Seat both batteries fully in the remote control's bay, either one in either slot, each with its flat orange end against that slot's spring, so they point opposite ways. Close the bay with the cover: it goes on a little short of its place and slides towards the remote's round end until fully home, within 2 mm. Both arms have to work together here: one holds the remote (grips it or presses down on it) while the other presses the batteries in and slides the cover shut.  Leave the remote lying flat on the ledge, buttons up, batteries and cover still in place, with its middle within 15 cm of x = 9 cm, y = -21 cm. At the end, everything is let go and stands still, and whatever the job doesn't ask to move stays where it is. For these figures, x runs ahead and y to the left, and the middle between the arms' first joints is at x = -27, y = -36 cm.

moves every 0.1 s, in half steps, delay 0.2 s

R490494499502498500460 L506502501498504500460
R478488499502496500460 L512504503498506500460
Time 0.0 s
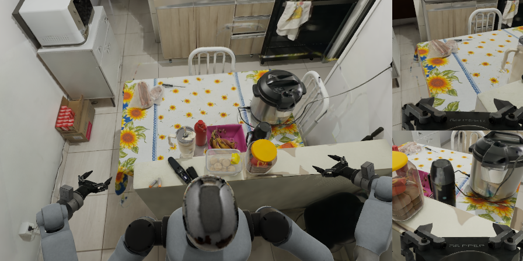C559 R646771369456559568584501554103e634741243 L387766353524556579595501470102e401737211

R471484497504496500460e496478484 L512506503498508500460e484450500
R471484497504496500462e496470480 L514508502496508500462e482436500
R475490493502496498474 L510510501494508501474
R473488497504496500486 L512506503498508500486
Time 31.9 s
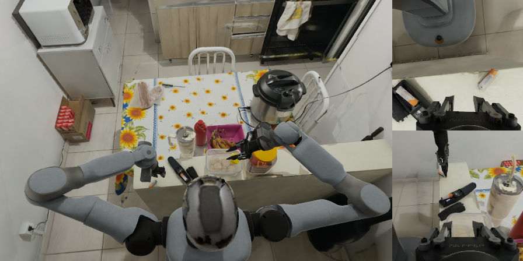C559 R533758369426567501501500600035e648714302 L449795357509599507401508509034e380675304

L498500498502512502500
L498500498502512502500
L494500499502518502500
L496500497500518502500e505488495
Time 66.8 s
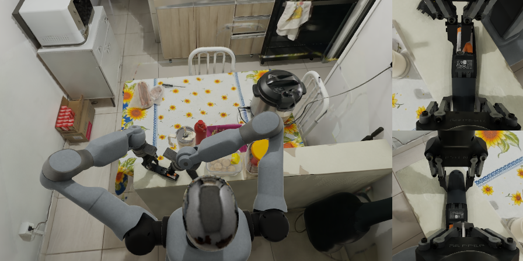C559 R459797367461590519544500590005e568689369 L441805373519598491456500410041e385678320

R505522491
R505514493
R503508496
R505490495
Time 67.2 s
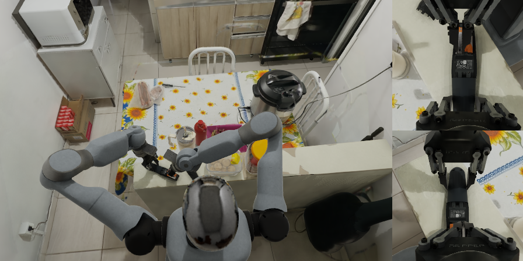C559 R459800367462590519544500590005e568690369 L441805373519598491456500410041e385678320

R505476493
R522470481
R537478471
R539486469
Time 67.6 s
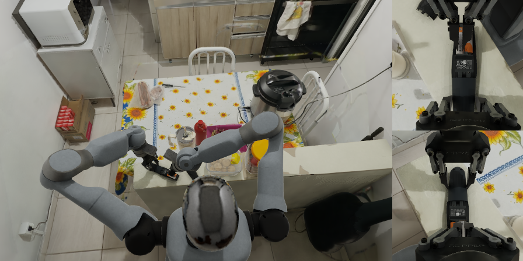C559 R460797366462591518544500590005e569689369 L441805373519598491456500410041e385678320

R522492479
R518492484
R520492483
R518492484
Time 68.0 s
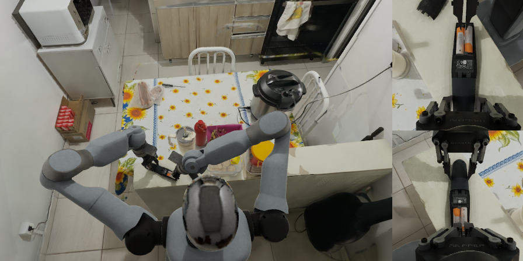C559 R466794362462591518544500590005e574686367 L441805373519598491456500410041e385678320

R514492484
R512494486
R511496489
R511496491
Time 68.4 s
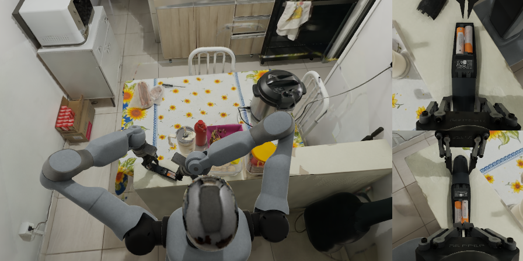C559 R470793359462591518543500590005e577684366 L441805373519598491456500410041e385678320

R511494491e505482491
R511494491e505480489
R509500493
R505502493
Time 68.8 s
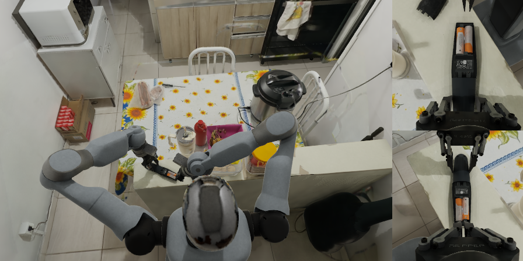C559 R471792358462590519544500590005e579683365 L441805373519598491456500410041e385678320

R503502496
R503502496
R503502496
R503502496
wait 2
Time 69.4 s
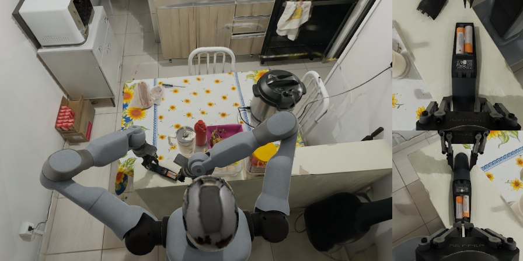C559 R472792357462591519543500590005e579682364 L441805373519598491456500410041e385678320

hold
R506492499 L500500500500500500514
R514482500 L500500500500500500513
R516474502 L500500500500500500511
R514472502
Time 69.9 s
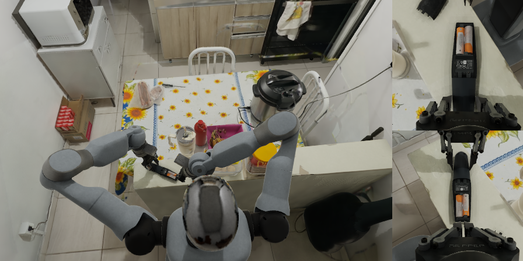C559 R474790357462591518544500590005e581680363 L441805373519598491456500410050e385678320

R514474500e517466478
R510480499e510466479
R515482504
R519480504
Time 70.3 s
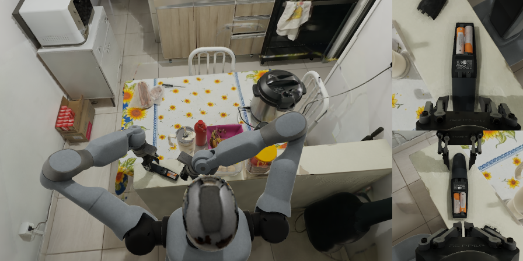C559 R476786357462591518543500590005e585677360 L441805373519598491456500410053e385678320

R521478504
R518476502500498502500e519464470
R516474500e516458464
R517482506
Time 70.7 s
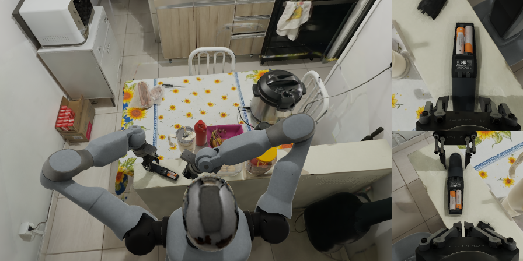C559 R480782357462591518543501590005e589673356 L441805373519598491456500410053e385678320

R517486504502498500500 L500488500
R521486504500496502500e523476471 L500476500
R525484505e526470463 L502470500
R527484509502498502500 L502472500
